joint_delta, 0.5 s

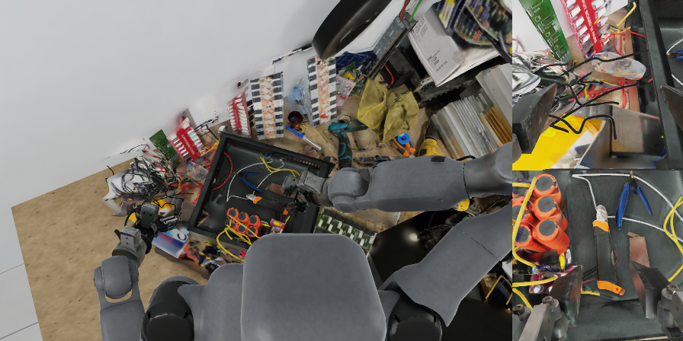R joints -121 -52 67 130 97 -21 9, 313 -15 170, 13 45 -89, 96 -29 0, 45. L joints 115 -74 -72 -136 -21 30 36, 298 338 183, 80 -20 -57, -25 -97 -2, 88. Camera 38 56 1267, 31 2 -95, 3 -100 -1

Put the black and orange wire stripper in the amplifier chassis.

done
